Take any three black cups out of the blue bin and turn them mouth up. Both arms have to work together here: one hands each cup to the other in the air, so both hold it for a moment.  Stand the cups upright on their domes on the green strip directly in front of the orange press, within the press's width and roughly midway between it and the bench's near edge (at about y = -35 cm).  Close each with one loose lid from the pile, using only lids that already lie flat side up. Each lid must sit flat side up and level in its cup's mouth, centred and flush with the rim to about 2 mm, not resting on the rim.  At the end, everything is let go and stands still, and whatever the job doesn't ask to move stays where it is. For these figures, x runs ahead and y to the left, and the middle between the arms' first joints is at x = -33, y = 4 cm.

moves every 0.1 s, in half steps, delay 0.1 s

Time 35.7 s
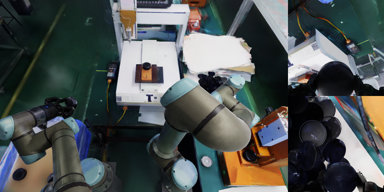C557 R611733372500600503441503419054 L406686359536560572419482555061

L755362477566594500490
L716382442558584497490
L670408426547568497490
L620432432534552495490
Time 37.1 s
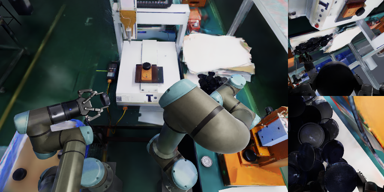C557 R611730370501600503436503423054 L457658346582527551468449580061

R479414398499564501490
R468410386497572503490
R457416380497578503490
R447426384497578503490
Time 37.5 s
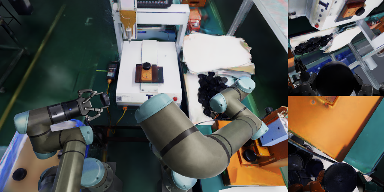C557 R607715352500600502411501454054 L457658346582527551468449580061

R441442396497572500490
R444456413497562500490
R452472433499550501490
R468484458499532501490
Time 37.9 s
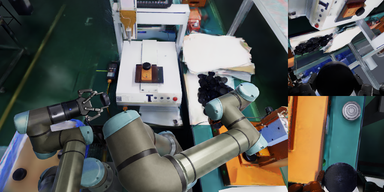C557 R597704334500600500400500495054 L457658346582527551468449580061

R485496481500514500490
R496500496
hold
hold
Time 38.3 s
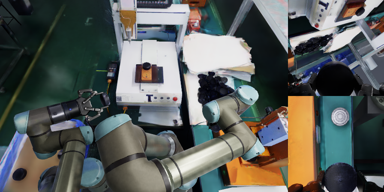C557 R594703330500600500400500505054 L457658346582527551468449580061

hold
R502510490500508500490
R506530463500530500490
R511558431500560500490
R510584401500588500490
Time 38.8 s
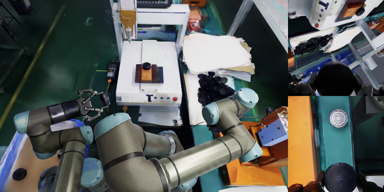C557 R594706326500600500401500516054 L457658346582527551468449580061

R502602387500604500490
R492614385500612500490
R484614394500612500490
R479606412500602500490
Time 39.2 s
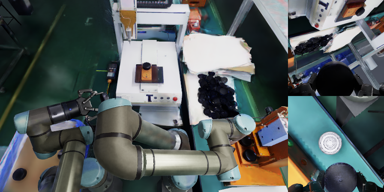C557 R594724307500600500430500571054 L457658346582527551468449580061

R479586435500582500490
R485558462500552500490
R492526483500524500490
R499508496500506500490
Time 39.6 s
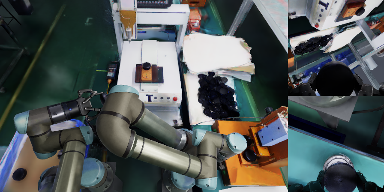C557 R591738296500600500469500595054 L457658346582527551468449580061

hold
hold
hold
hold
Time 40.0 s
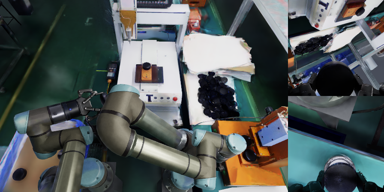C557 R591738296500600500471500596054 L457658346582527551468449580061

R497510500
R496516499
R497522497
R499522499
R500520500
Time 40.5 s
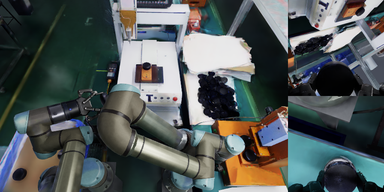C557 R590741296500600500471500596054 L457658346582527551468449580061

R500514500
R500508500
R500506500
R500504500500500500514
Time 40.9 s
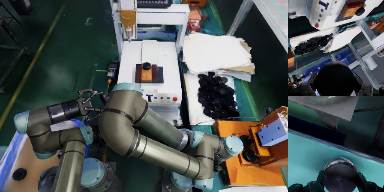C557 R590744296500600500471500596054 L457658346582527551468449580061

R500502500500500500510
R501494499500500500510
R503488500500500500505
R503488500500500500460
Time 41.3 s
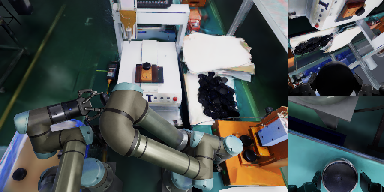C557 R590744296500600500471500596064 L457658346582527551468449580061

R503494500500500500461
R503498500500500500461
R503500500499500499475
R503500500499500499489
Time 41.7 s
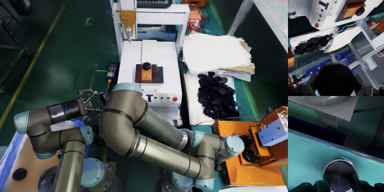C557 R591743296500600500471500596030 L457658346582527551468449580061

hold
R500502500
hold
R500504500
R500504500
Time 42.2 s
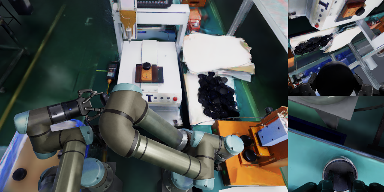C557 R591743296500600500471500596024 L457658346582527551468449580061

hold
hold
R500498500500500500540
R500496500500500500540
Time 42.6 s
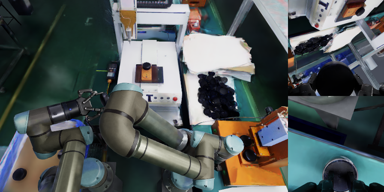C557 R591743296500600500471500596025 L457658346582527551468449580061

R500486500500500500540
R501476499500500500540
R501470499500500500539
R501470499500500500527
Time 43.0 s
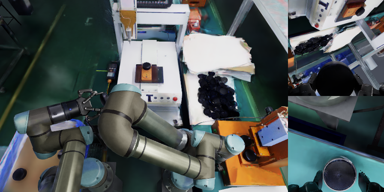C557 R591741296500600500471500596067 L457658346582527551468449580061

R503470500500500500515
R503470500
R503480500
R501490499
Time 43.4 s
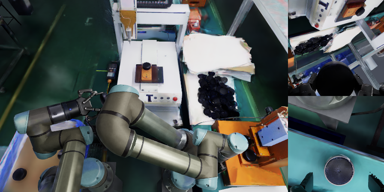C557 R591736296499600500471500596088 L457658346582527551468449580061

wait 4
R499498504
R490496521504500504500
R474492542510496513500
R459488564517494523500
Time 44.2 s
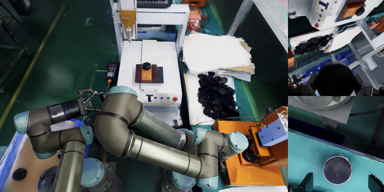C557 R590735298498600501471498596088 L457658346582527551468449580061

R440482579518492533500
R420474593518492541500
R400462601516492548500
R382450602513492557500
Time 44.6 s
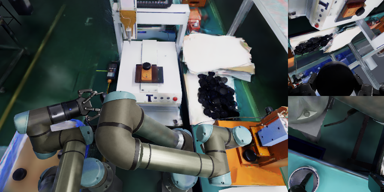C557 R578731312477597511468482593088 L457658346582527551468449580061

R365436596506492564500
R351422588496490571500
R341408577484490573500
R337396565472490574500
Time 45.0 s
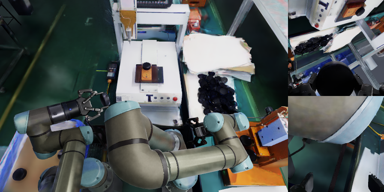C557 R554719329441580511474468591088 L457658346582527551468449580061

R336386552458490571500
R341378542443488568500
R345376535432486562500
R352378531425484555500
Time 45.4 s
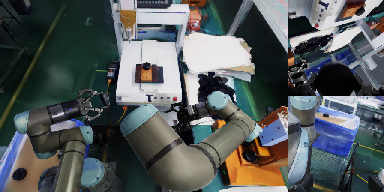C557 R525698339412546489479484596088 L457658346582527551468449580061

R358386528418482545500
R364394528413480534500
R368408527410478522500
R371422527413476514500
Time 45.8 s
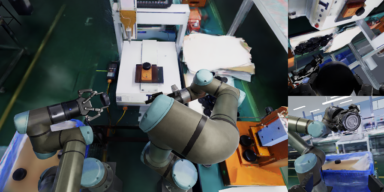C557 R500678344407508464467526591088 L457658346582527551468449580061

R376440524418476507500
R381454520422474500500
R389468515431476494500
R401478509441478490500
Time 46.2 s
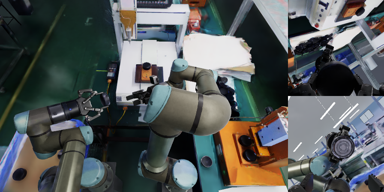C557 R478667348413483453454564561088 L457658346582527551468449580061

R418486507452482491500
R439492503465486492500
R462498503479492495500
R483500500492496497500
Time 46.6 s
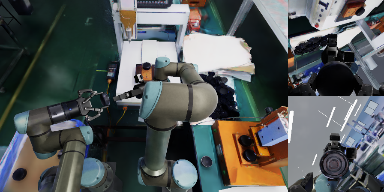C557 R464664349418474450453580536088 L457658346582527551468449580061

R494502500
hold
hold
hold
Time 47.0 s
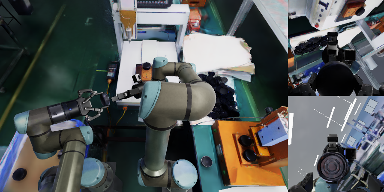C557 R462664349418474449453582533088 L457658346582527551468449580061

R494496497 L504508504
R490492496 L508514509
R485488493 L514520512
R486488491 L515518513
R486488491 L518514513
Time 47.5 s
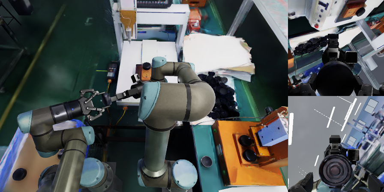C557 R460663348418473449453582533088 L459660348582527551468448579061

R487488493 L518512513
R489492494 L513508507
R494494497 L508506506
L506502503
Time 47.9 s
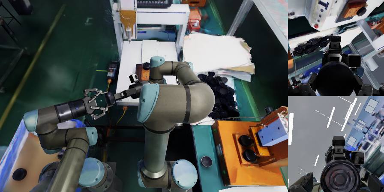C557 R459661347418473449453582533088 L461662349582527551468449579061

L504502501
hold
hold
hold
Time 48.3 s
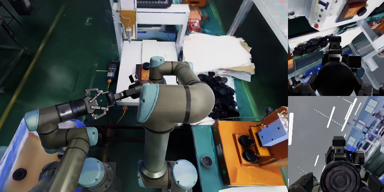C557 R458661347418473449453582533088 L462662350582527551468449580061

R500500500500502500460
R500500500500502500460
R500500500500500500460
R500500500500500500460
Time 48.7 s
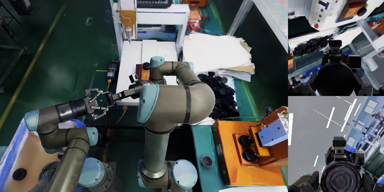C557 R458661347418473450453582534067 L462662349582527551468449580061

R501500499500500500460
R500500500499500501460
R500500500500500500460
hold
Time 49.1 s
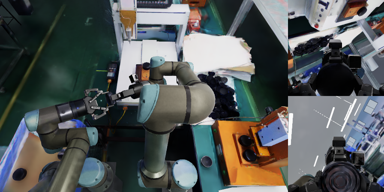C557 R458661347418473450453582534062 L462662349582527550468449580061

hold
hold
hold
L501500501500500500527
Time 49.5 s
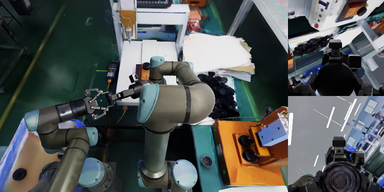C557 R458661347418473450453582534062 L462662349582527550468449580061

L500500500500500500527
L499498501500500500527
L497496497499500499520
R503494500 L492490494500500500508
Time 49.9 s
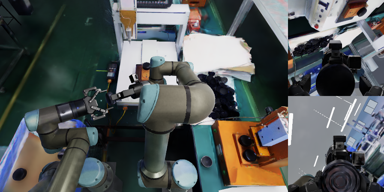C557 R459661347418473450453582534062 L462662350582527551468449580084

R504490501 L485484490
R507484504 L480480488
R506484506 L480480488
R507482504 L482480487
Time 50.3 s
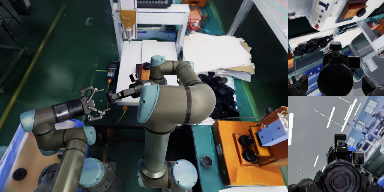C557 R459659347418473450453582533061 L459660348582527551468449580088

R507482504 L482480487
R506488503 L487484490
R503496503 L494490497
L500496500
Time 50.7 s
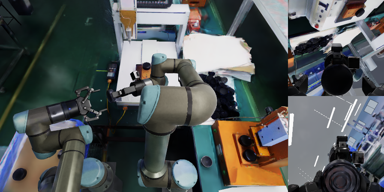C557 R460657348418473450453582534061 L456658346582527551468449580088

hold
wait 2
R503502500
R510504499507502502490
R523510498515504505490
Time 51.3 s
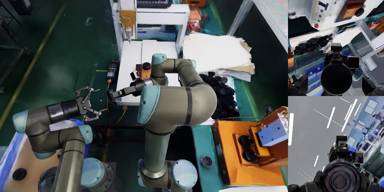C557 R461657348418474450453582534061 L456657346582527551468449580088

R537518495525506506490
R551526493532508508490
R561534489541510508490
R568542487548512509490
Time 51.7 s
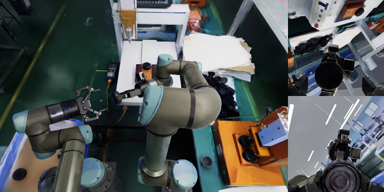C557 R468660347417479449452573548061 L456657346582527551468449580088

R575552486554512507490
R582562485559512504490
R588572482565512501490
R592582483568510499490
